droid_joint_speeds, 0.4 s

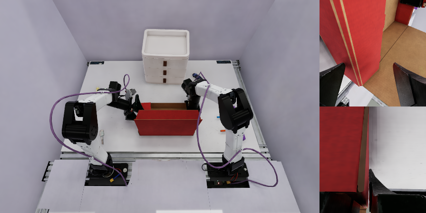R joints 25 117 82 -62 -3 25, 278 -152 20, -13 0 -99, -1 -100 0, 8. L joints -4 102 62 -43 54 -9, 275 141 86, 0 -82 -58, 2 -58 82, 82. Camera -117 27 853, 51 1 -86, 0 -100 -2

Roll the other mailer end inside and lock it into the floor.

[0.00, 0.00, 0.01, -0.01, -0.01, 0.01, 1.00, 0.02, 0.01, -0.03, 0.02, 0.00, 0.02, 0.20]
